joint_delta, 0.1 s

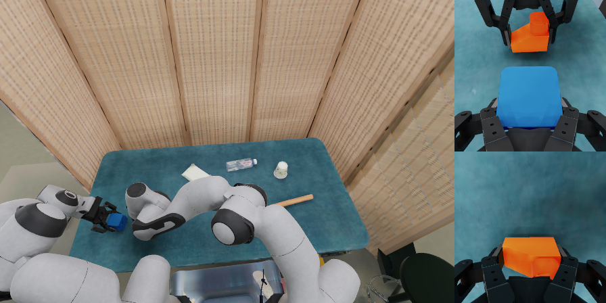R joints 40 56 26 -83 -23 144 121, 359 417 24, -1 21 -98, -99 10 3, 60. L joints 79 39 -33 -114 -3 115 100, 371 537 36, -7 -64 -77, -99 11 0, 61. Camera -85 23 1083, 65 -2 -76, -2 -100 1

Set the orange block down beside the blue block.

R527528477539490502524460 L490523509515510505500460
